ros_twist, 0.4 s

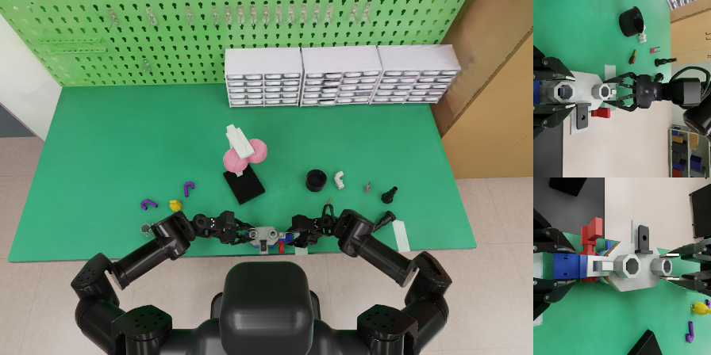R 380 -91 23, -2 67 -74, 100 3 0, 32. L 376 52 90, 2 -85 -53, -100 -3 0, 28. Camera 28 -7 1248, 45 0 -89, 0 -100 0

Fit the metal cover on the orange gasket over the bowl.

right_twist: {linear: {x: 0.002, y: -0.001, z: 0.000}, angular: {x: 0.00, y: 0.00, z: 0.00}}
right_gripper: {position: 0.048}
left_twist: {linear: {x: 0.000, y: 0.000, z: -0.002}, angular: {x: 0.00, y: 0.00, z: 0.00}}
left_gripper: {position: 0.042}
